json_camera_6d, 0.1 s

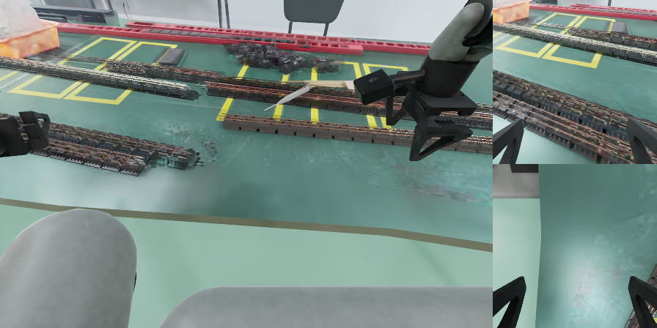R 267 -47 411, -1 69 72, 0 -72 69, 89. L -443 -83 474, -17 -50 85, 98 -12 13, 89. Base. Camera 442, 0 -70 -72
{"right": {"position": [0.267, -0.047, 0.411], "rotation": [-1.000, -0.003, -0.006, -0.002, -0.722, 0.692], "gripper": 0.089}, "left": {"position": [-0.443, -0.083, 0.474], "rotation": [-0.035, -0.861, -0.508, 0.984, -0.118, 0.131], "gripper": 0.089}, "base": [0.000, 0.000, 0.000]}

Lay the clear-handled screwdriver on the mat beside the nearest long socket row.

{"right": {"position": [0.267, -0.047, 0.411], "rotation": [-1.000, -0.003, -0.006, -0.002, -0.722, 0.692], "gripper": 0.089}, "left": {"position": [-0.443, -0.083, 0.474], "rotation": [-0.034, -0.860, -0.509, 0.984, -0.117, 0.132], "gripper": 0.089}, "base": [0.009, 0.004, 0.000]}
